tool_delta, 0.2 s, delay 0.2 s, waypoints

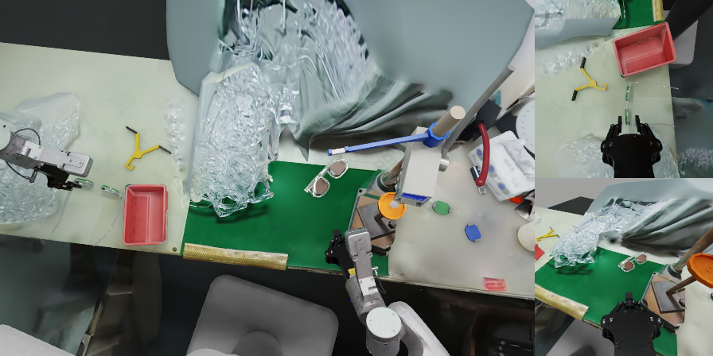R 161 919 135, -19 58 79, 97 -2 24, 0. L -457 917 274, 27 96 -4, -21 1 -98, 32. Camera 1003, 0 96 29, 100 0 0

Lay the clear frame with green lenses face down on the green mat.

R501500500500500500500 L489498500500499501501
